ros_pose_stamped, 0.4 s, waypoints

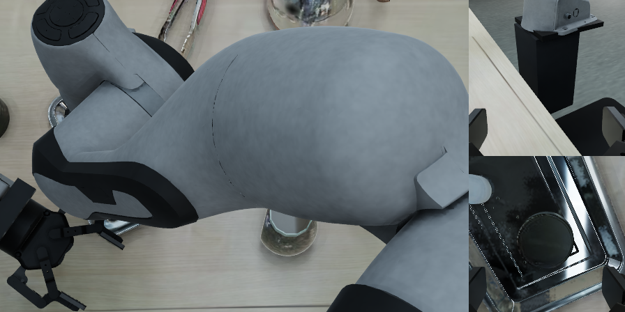R 414 114 112, -1 0 -100, -2 -100 0, 85. L 233 145 99, -47 -80 -37, -86 50 0, 85. Camera 113 -34 893, 34 0 -94, -1 -100 0
right_pose: {position: {x: 0.4139, y: 0.1137, z: 0.1115}, orientation: {x: 1.000, y: -0.010, z: -0.004, w: 0.001}}
right_gripper: {position: 0.0850}
left_pose: {position: {x: 0.2325, y: 0.1453, z: 0.0989}, orientation: {x: 0.413, y: -0.716, z: 0.279, w: 0.488}}
left_gripper: {position: 0.0850}

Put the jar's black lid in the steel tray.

finished: true
